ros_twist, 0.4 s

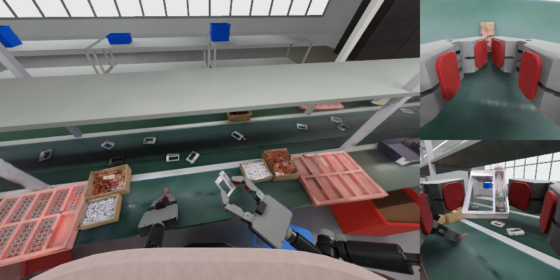R 347 -69 256, 60 79 16, 80 -60 -2, 33. L 384 241 15, 69 19 -70, 25 -97 -2, 16. Base. Camera 80 2 813, 68 -1 -73, 0 -100 1

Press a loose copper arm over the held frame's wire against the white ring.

right_twist: {linear: {x: 0.000, y: 0.000, z: 0.000}, angular: {x: 0.00, y: 0.00, z: 0.00}}
right_gripper: {position: 0.024}
left_twist: {linear: {x: 0.013, y: 0.009, z: 0.000}, angular: {x: 0.00, y: 0.00, z: 0.00}}
left_gripper: {position: 0.016}
cmd_vel: {linear: {x: 0.000, y: 0.000}, angular: {z: 0.000}}
